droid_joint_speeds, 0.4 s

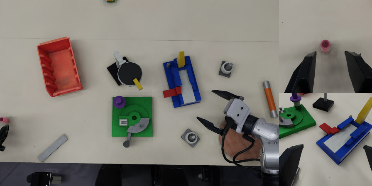R joints -5 -48 -7 -12 27 21 59, 278 -155 101, 47 78 -41, 86 -51 1, 83. L joints 12 56 38 20 -25 34 -52, 213 441 55, 73 -4 -69, -3 -100 3, 38. Camera 146 33 851, 21 0 -98, 2 -100 0

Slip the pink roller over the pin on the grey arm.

[0.00, 0.00, 0.00, 0.00, 0.00, 0.00, 0.00, 0.00, 0.00, 0.00, 0.00, 0.00, 0.00, 0.00, 0.00, 0.55]
